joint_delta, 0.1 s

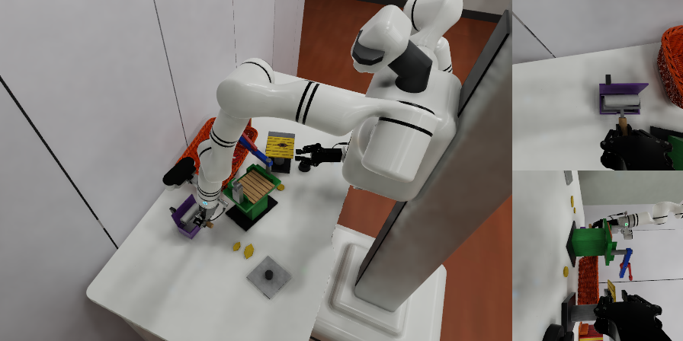R joints -36 128 -127 -41 -13 -76 -95, 220 -65 118, 92 39 0, 0 -1 100, 26. L joints -93 -87 52 -73 -46 -14 53, 401 248 63, 20 -4 -98, -16 -99 0, 15. Camera 59 662 912, 25 -59 -77, -92 -39 0

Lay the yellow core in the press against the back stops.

R506513500503504509493499 L518494486504499518512485
